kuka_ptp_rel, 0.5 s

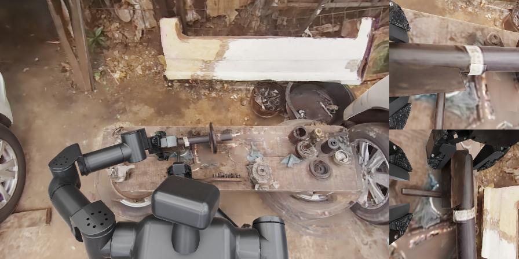R joints 0 -9 50 -113 -38 40 -58, 363 62 48, 74 12 -66, 16 -99 0, 36. L joints -61 48 -86 -107 28 50 -19, 471 132 36, 33 -30 -90, -94 -19 -28, 70. Camera -33 -8 1317, 43 0 -90, 5 -100 2

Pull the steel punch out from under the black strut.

R: PTP_REL {A1 -4.75, A2 -0.97, A3 2.58, A4 6.76, A5 -2.43, A6 -6.02, A7 1.09}
R: GRIP(36.1)
L: PTP_REL {A1 -1.71, A2 -1.48, A3 -0.11, A4 -1.38, A5 0.62, A6 4.93, A7 -0.15}
L: GRIP(29.6)
